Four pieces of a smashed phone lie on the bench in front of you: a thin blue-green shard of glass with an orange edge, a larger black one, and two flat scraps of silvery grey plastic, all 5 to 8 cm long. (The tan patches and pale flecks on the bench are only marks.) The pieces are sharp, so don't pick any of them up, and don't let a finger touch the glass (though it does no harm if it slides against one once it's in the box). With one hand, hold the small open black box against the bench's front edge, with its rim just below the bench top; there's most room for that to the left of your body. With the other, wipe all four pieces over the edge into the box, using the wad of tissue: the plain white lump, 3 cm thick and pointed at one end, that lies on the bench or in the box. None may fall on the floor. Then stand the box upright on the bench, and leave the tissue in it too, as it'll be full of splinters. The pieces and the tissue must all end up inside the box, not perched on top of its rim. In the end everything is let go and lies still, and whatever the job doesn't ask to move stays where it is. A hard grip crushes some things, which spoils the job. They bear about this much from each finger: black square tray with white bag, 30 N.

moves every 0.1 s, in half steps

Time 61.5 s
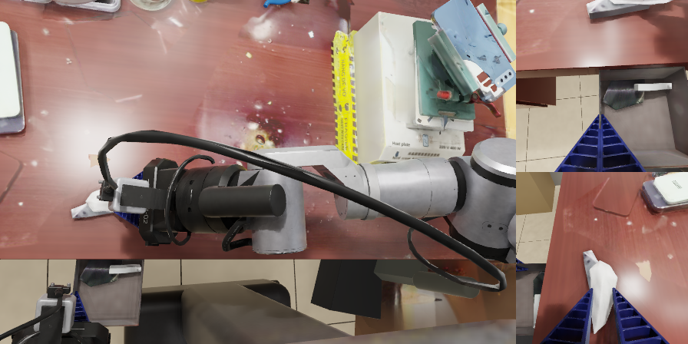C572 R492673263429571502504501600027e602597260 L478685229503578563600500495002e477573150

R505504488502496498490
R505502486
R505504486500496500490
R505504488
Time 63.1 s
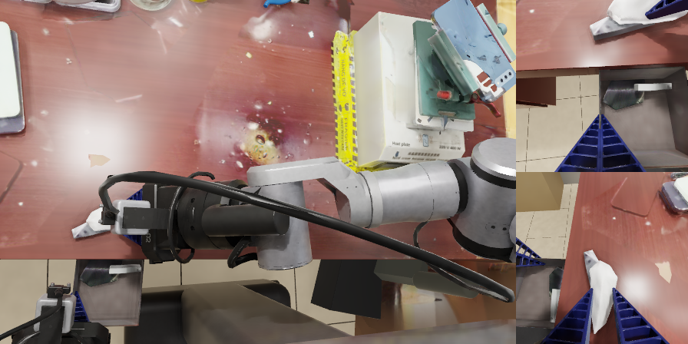C572 R492673257429570498498501600026e602597261 L478685229503578563600500495002e477573150

R504502500
R504502500
R504504500
R504504500
R504502500
R504502500
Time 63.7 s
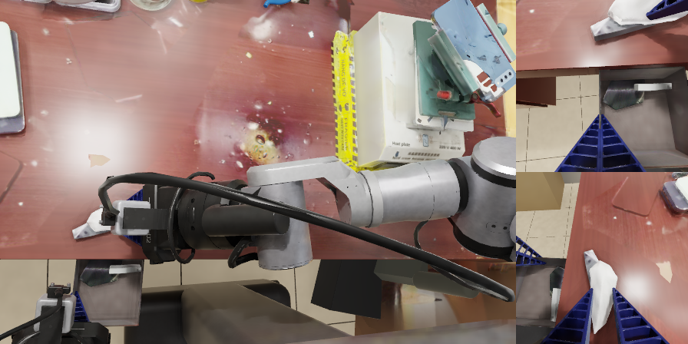C572 R492673256429571498498501600026e603597261 L478685229503578563600500495002e477573150

hold
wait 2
R507502489
R512502479
R516502473
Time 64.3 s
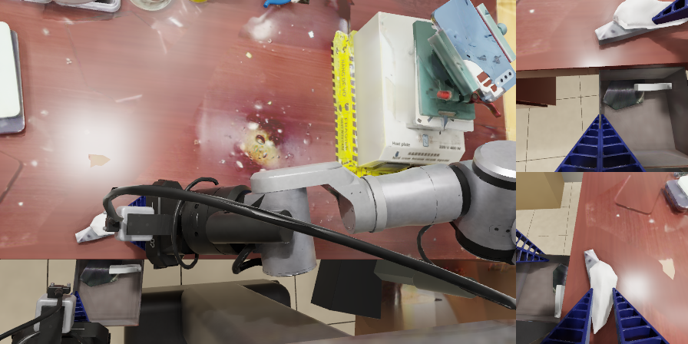C572 R494673254429571498498500600026e604598260 L478685229503578563600500495002e477573150

R512502477
R510502475500498500490
R508502469
R508502467498496500490
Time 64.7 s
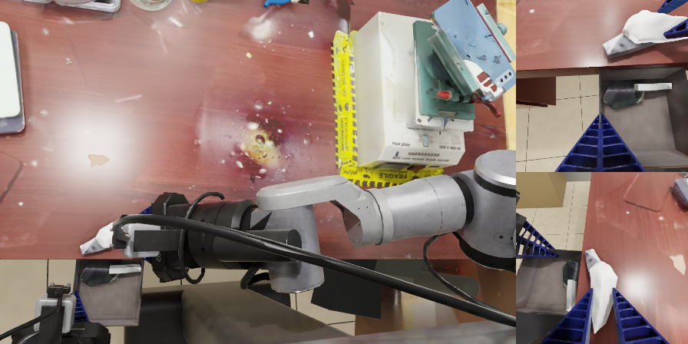C572 R496673249429571498496499600026e606600257 L478685229503578563600500495002e477573150

R508502473
R506502473498496500490
R506502469500494498490
R506502467500494498490
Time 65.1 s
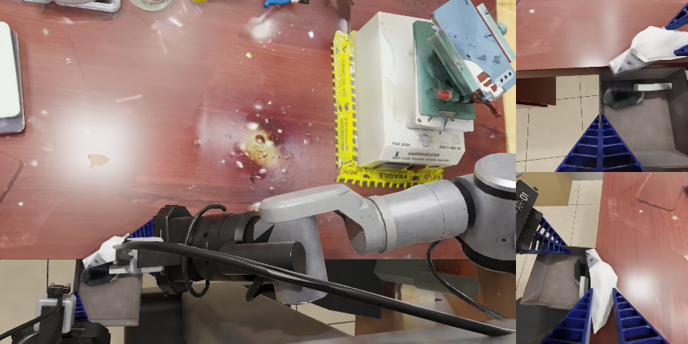C572 R497673245430571495493500600026e607600257 L478685229503578563600500495002e477573150

R504502472500494500490
R502502470498494500490
R502500468498494500490
R501500466498492500490
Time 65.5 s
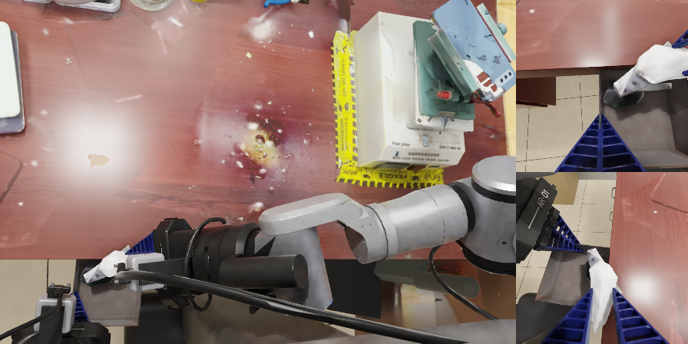C572 R498673239430571492488500599026e607601256 L478685229503578563600500495002e477573150

R502502472500494500490
R499456484
R497412492
R486424501
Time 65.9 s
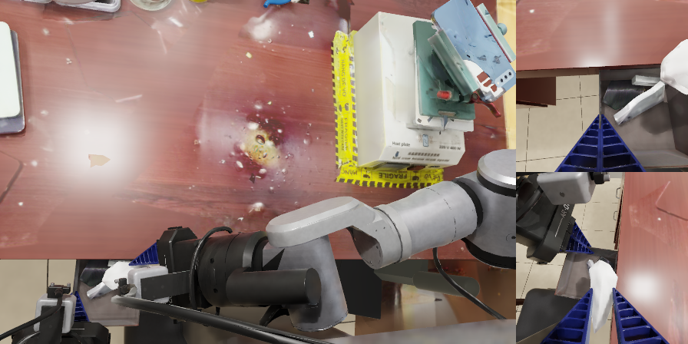C572 R499664236431572490486500599026e608599258 L478685229503578563600500495002e477573150

R488468501
R496494500
R494492500
R494492500
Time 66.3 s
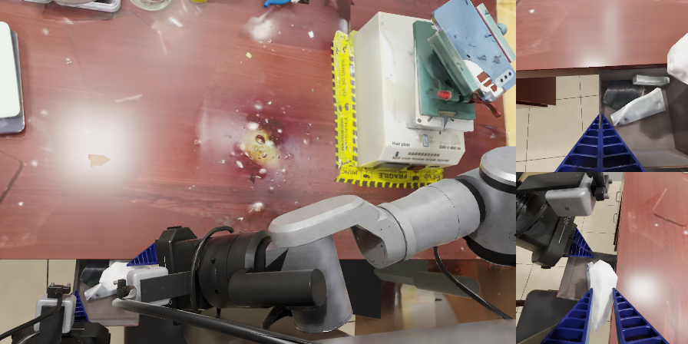C572 R498663236431572490486500599026e608599259 L478685229503578563600500495002e477573150

R494494500
R496496500
R498496500
hold
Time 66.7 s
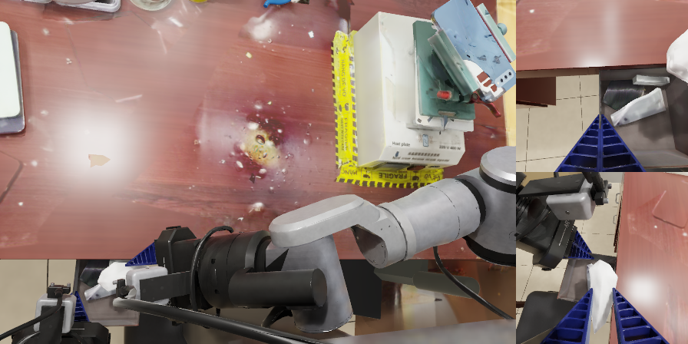C572 R498662236430571490486500599026e609599258 L478685229503578563600500495002e477573150

hold
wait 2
R511498513498506500490e516500499
R542492549496522502490e555504488
R583488588496540502490e602504470
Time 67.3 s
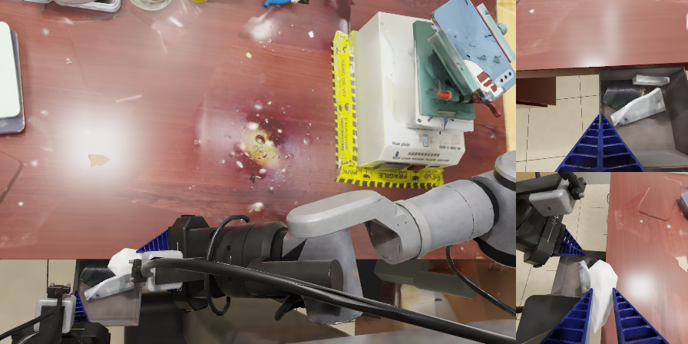C572 R504661244429570497498501600026e616599257 L478685229503578563600500495002e477573150

R620484607498552500490e627496454
R636478602500552498490e628484446
R626476579502542498490e608476448
R584482546504526498490e568480465
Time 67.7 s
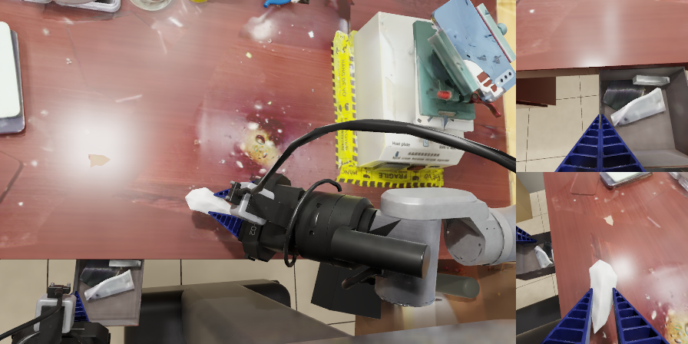C572 R529657263433571521531500595026e639596248 L478685229503578563600500495002e477573150

R533492514502510500490e525492484
R504498500
hold
hold
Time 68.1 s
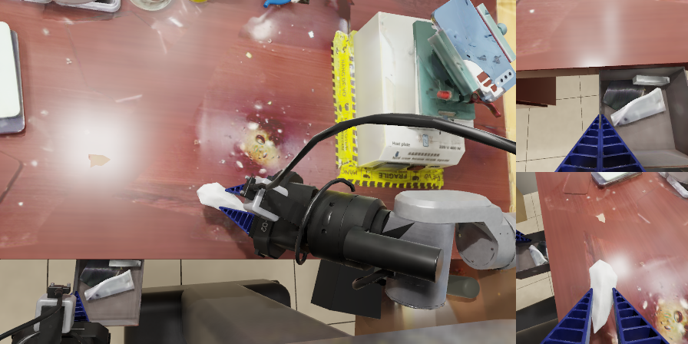C572 R532656264433571523533500594026e642595246 L478685229503578563600500495002e477572150

hold
L499494488
L498488476
L500448476
L500414480
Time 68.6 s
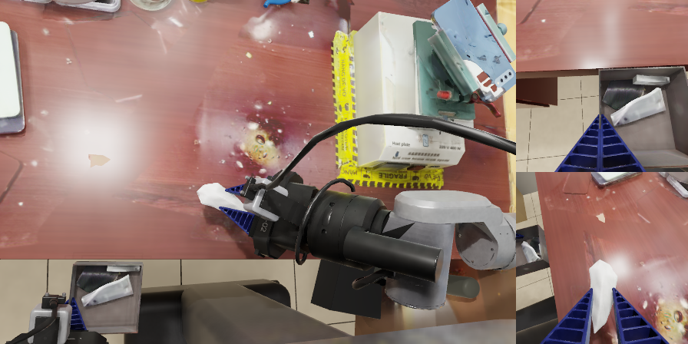C572 R532656264433571523533500594026e642595246 L478677227503577564600500496002e478566148

L503412490
L503428490
L504458494
L504480500
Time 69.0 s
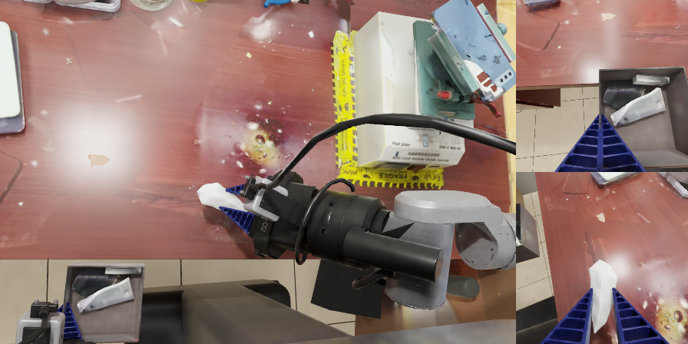C572 R532657264433571523533500594026e642595246 L478664228503577564600500495002e478555145

L509494509
L511500517
L517502541
L522502558
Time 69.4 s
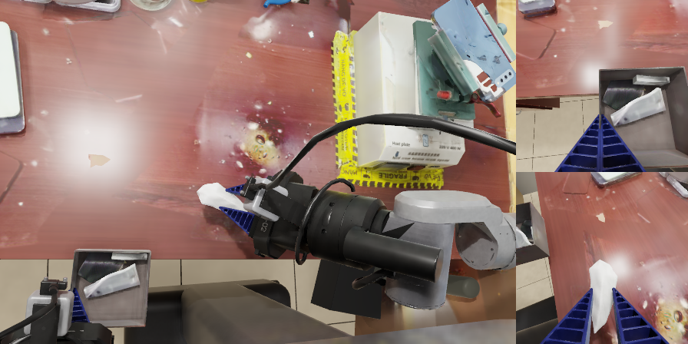C572 R532657264433571523533500594026e642595246 L481664234503578563600500496002e480560145

L525500566
L525502564
L525502564
L527502564
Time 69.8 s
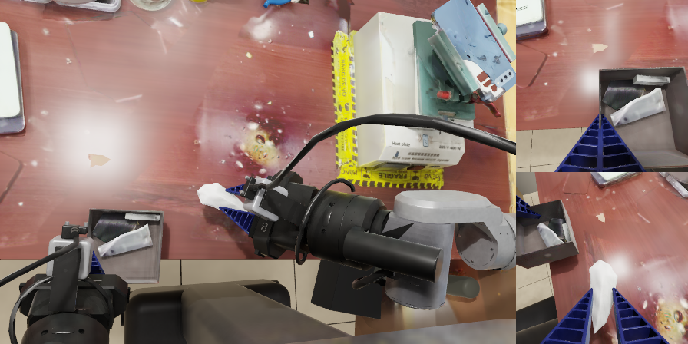C572 R532657264433571523533500594026e642595246 L485663248502578563600501496002e485574149

L529502566502500500498
L529504566
L529504564e493562543
L527506564e480560548
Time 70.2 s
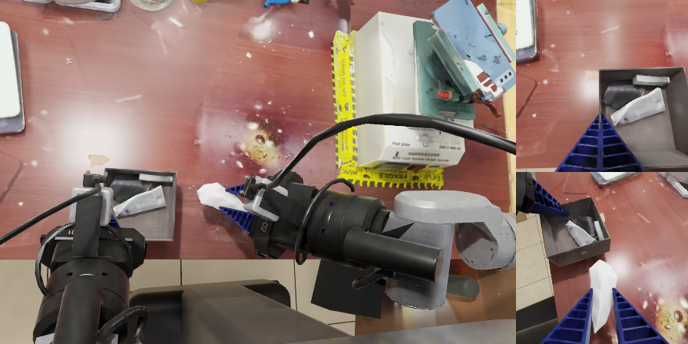C572 R532657264433571523533500594026e642595246 L489663263501577564600501497002e487587157

L529510562500504498498
L521510537
L511514513
L508522503e477508514
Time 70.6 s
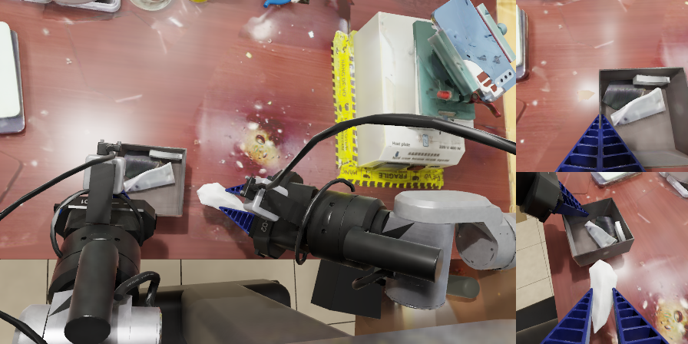C572 R532657264433571523533500594026e642595246 L492664271502576565600500496002e486595163

L508534503e471508516
L508546499
L506538494
L503526492
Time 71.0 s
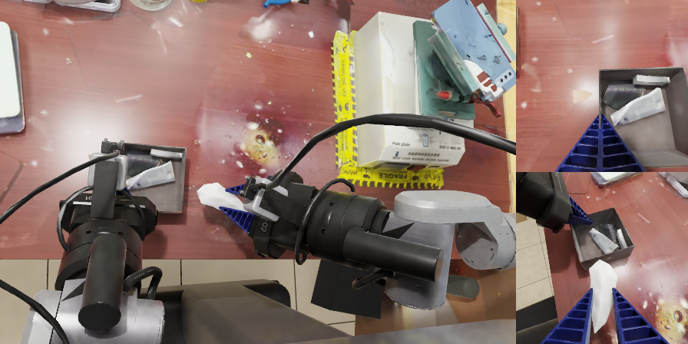C572 R532657264433571523533500594026e642595246 L493670272503576565600500496002e483596166

L504514494e484498503
L505510492e484498501
L505508492498502500515
L503508492498502500515
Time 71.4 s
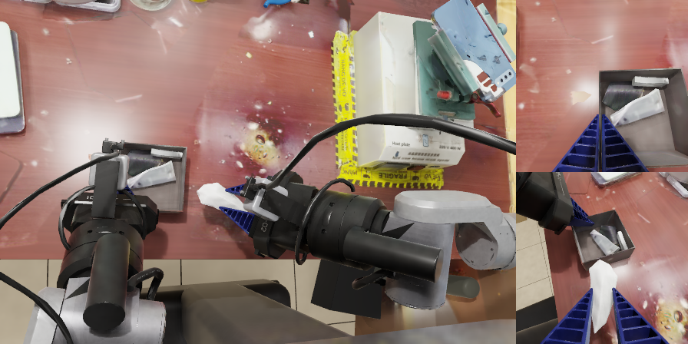C572 R532657264433571523533500594026e642595246 L493670273503576565600500496010e481596167

L501510490496502500510
L501510490
L502506494
L502504496
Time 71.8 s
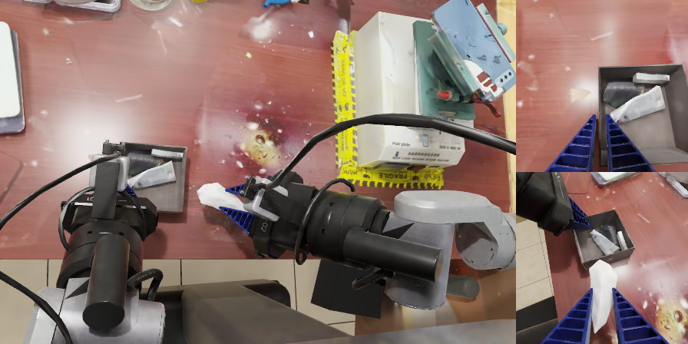C572 R532657264433571523533500594026e642595246 L493671272503577564600500495015e481596166

L502502496
L499468488
L496434478
L491438485
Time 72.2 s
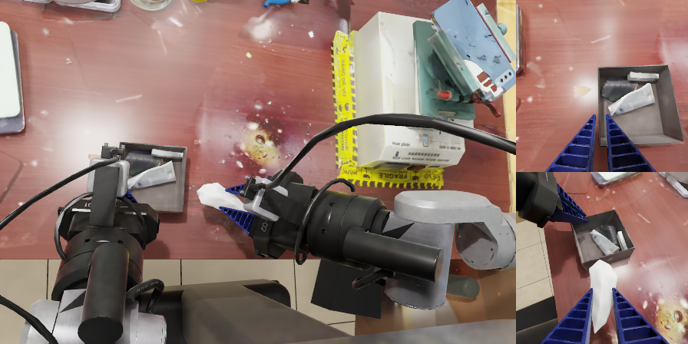C572 R532657264433571523533500594026e642595246 L493664269504577564600500495015e479593164

L481458489
L459466491500498502518
L445466492500498502518
L449470494502500502510e447464494
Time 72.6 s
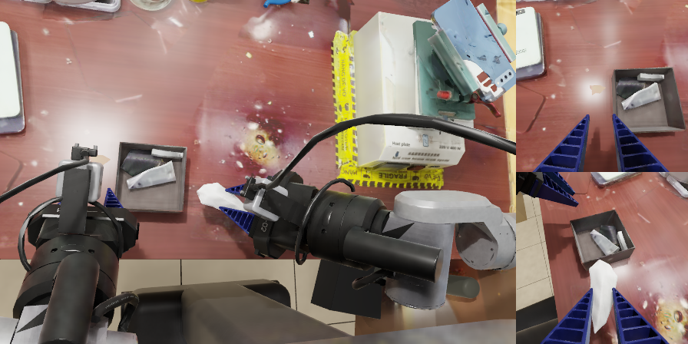C572 R532657264433571523533500594026e642595246 L485657267503577564600500495032e472587161

L458474495502500500518e456466495
L464480497500500500517
L468482498500500502509
L476486498
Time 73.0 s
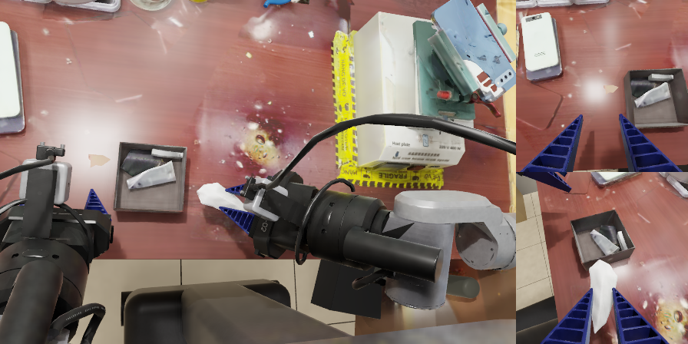C572 R532657264433571523533500594026e642595246 L478653266503577564600500495049e465582161

L480488498
L484490499
L486490499
L488492499
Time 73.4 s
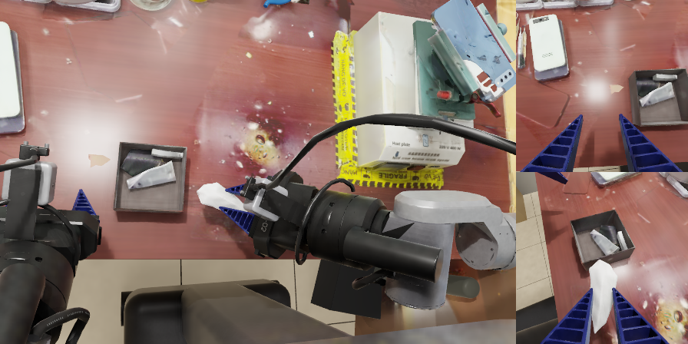C572 R532657264433571523533500594026e642595246 L476652266503577564600500495049e463579160

L488492499
L488492499
L490492499
L496496500
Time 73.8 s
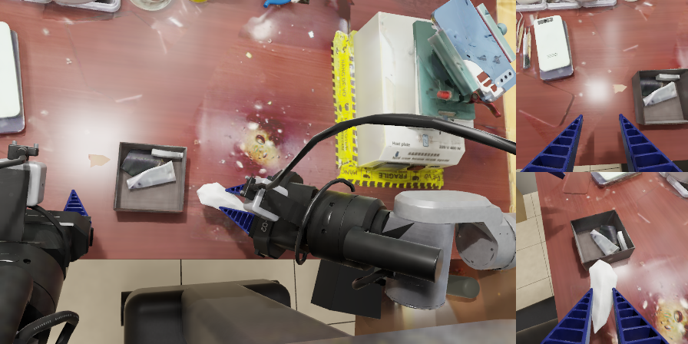C572 R532657264433571523533500594026e641595246 L473650266503577564600500495049e461577160

hold
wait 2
R488500503
R476500506
R473500508500502498490
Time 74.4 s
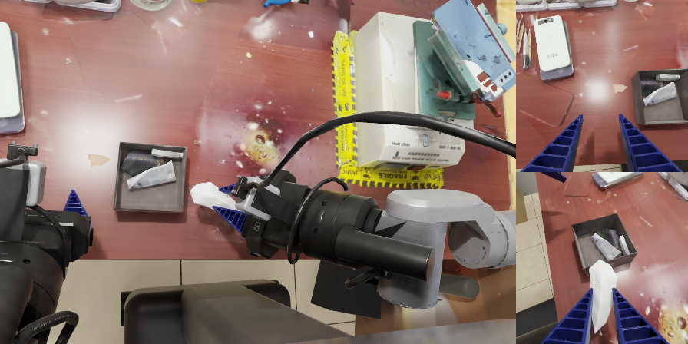C572 R528657264433571523533500594026e639597247 L473650266503577564600500495049e461577160

R475502510
R475502510
R475502510500502500490
R473502510
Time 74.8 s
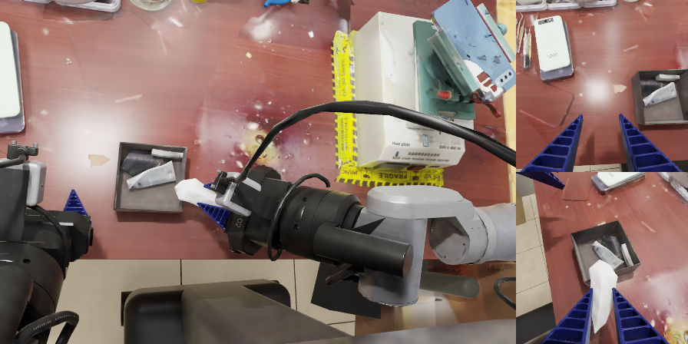C572 R523657266434571524534500594026e633599248 L473650266503577564600500495049e461577160

R479502510
R479502510500504500490
R475502510
R473500510
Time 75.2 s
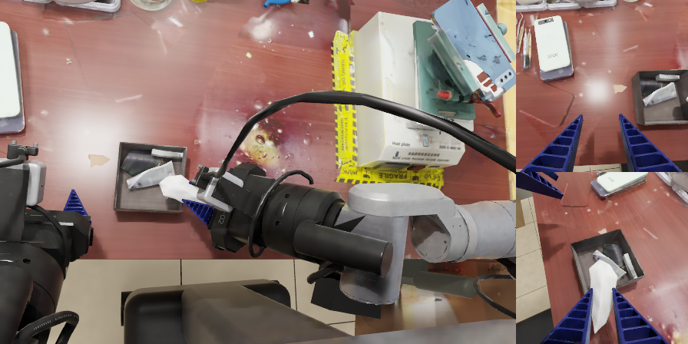C572 R517657267434571525535500594026e627601249 L473650266503577564600500495049e461577160

R475502512
R475502510
R475502510500502498490
R475500510
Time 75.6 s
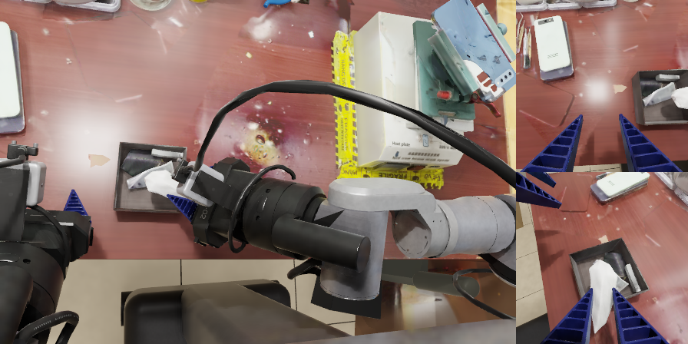C572 R512658268434571525536500593026e621602250 L473650266503577564600500495049e461577160

R477500508500502500490
R479504510
R477506510500504500490
R479504510
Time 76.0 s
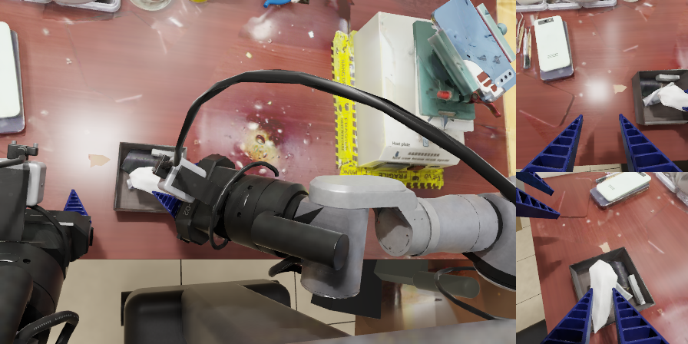C572 R507658270434571526537501593026e616603251 L473650266503577564600500495049e461577160

R486506507
R492510507
R496518504
R498526502
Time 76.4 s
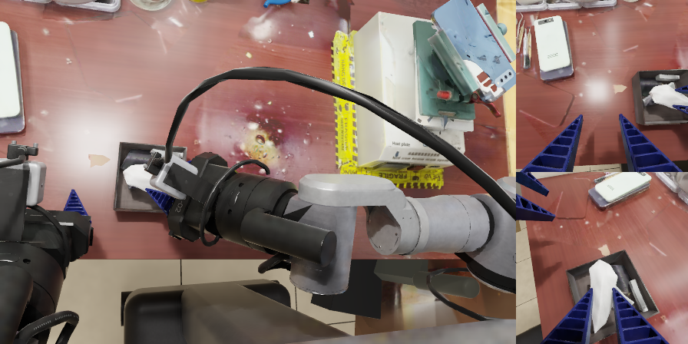C572 R505661271434571527538501592026e614604250 L473650266503577564600500495049e461577160

R502532498
R500530498
R500528500
R500516500500500498514
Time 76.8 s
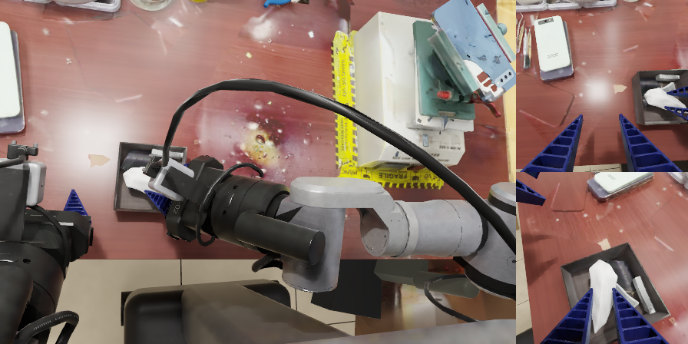C572 R505667271435571526538501592028e614605249 L473650266503577564600500495049e461577160

R502506500500500498508e499496508
hold
hold
hold
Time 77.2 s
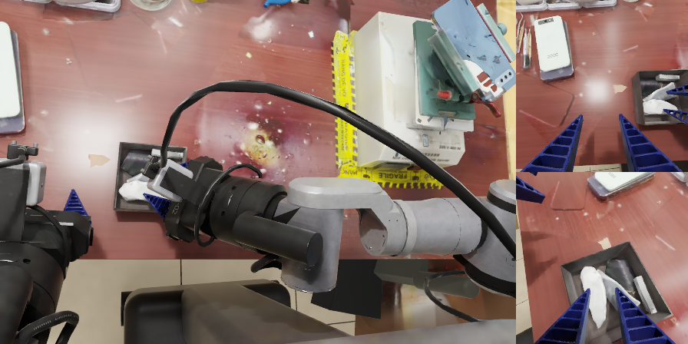C572 R505667270435571526538501592034e614604250 L473650266503577564600500495049e461577160

hold
R508454501
R512406501
R519380507502500504526
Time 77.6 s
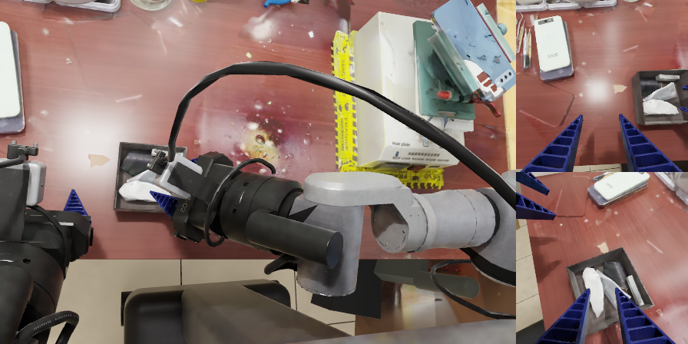C572 R507656271436572526538500592040e616602253 L473650266503577564600500495049e461577160

R533384510502500504526
R523432508500500502515
R502474504
hold
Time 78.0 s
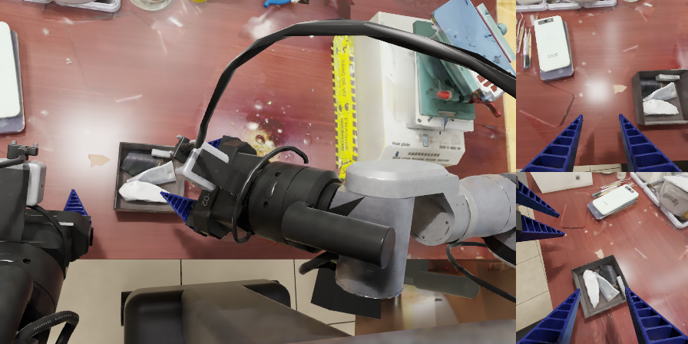C572 R511644272435571527538500592059e619599257 L473650266503577564600500495049e461577160

hold
hold
hold
hold
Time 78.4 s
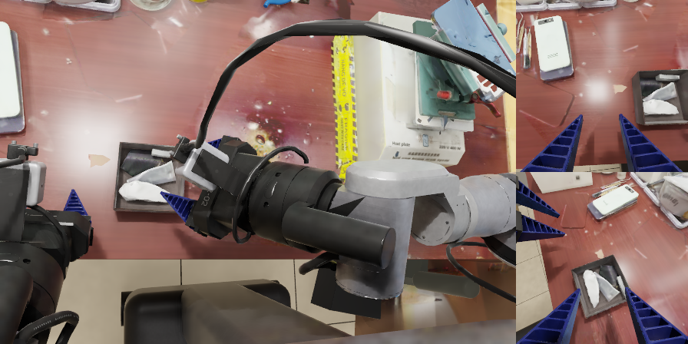C572 R511644272435571527538500592059e619599257 L473650266503577564600500495049e461577160

hold
hold
hold
hold
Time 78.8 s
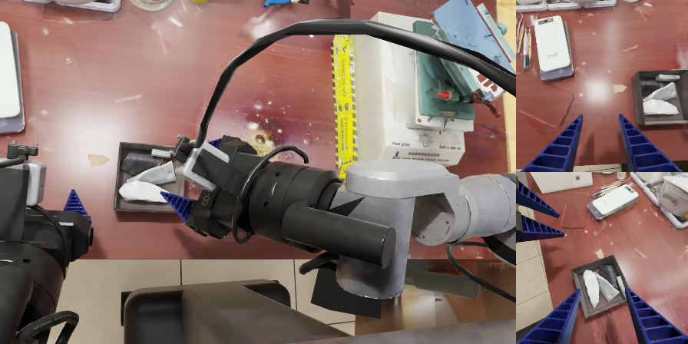C572 R511644272435571527538500592059e619599257 L473650266503577564600500495049e461577160

hold
hold
hold
hold
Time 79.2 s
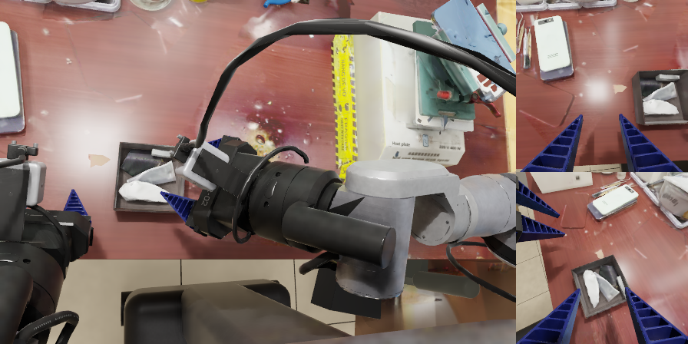C572 R511644272435571527538500592059e619599257 L473650266503577564600500495049e461577160

done
